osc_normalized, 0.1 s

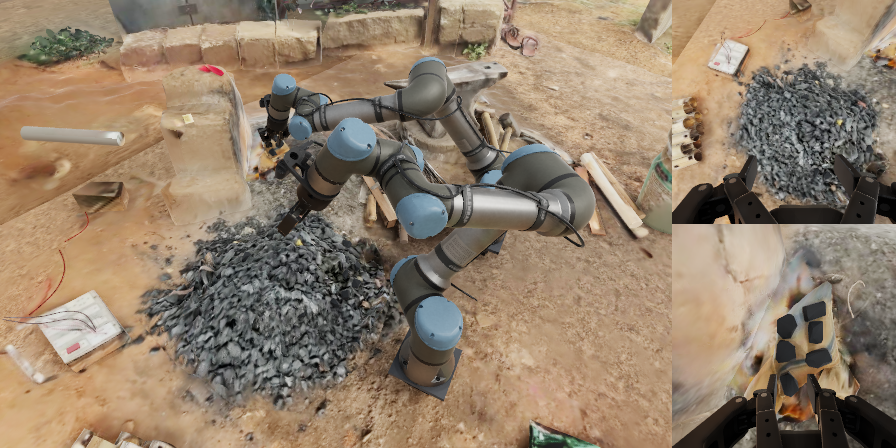R 841 -193 328, 34 -12 -93, -56 -82 -10, 38. L 373 347 598, 49 2 -87, -1 -100 -3, 88. Camera -45 898 1289, 34 -61 -71, -87 -49 0

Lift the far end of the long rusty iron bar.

[-0.053, -0.036, 0.046, 0.000, -0.001, -0.093, 0.13, 0.000, 0.000, 0.000, 0.000, 0.000, 0.000, -1.00]
